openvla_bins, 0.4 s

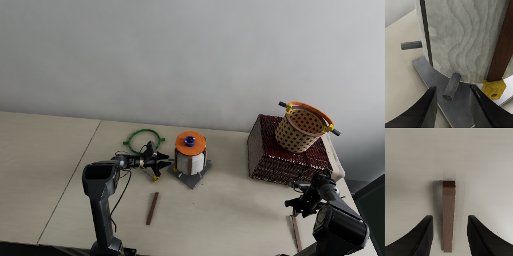R 459 368 880, -4 78 62, 100 6 -1, 32. L -123 161 1014, 84 5 54, 35 70 -61, 32. Camera 962, 3 -66 -75

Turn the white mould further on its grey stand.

128 128 128 128 128 128 83 135 143 119 129 123 118 46
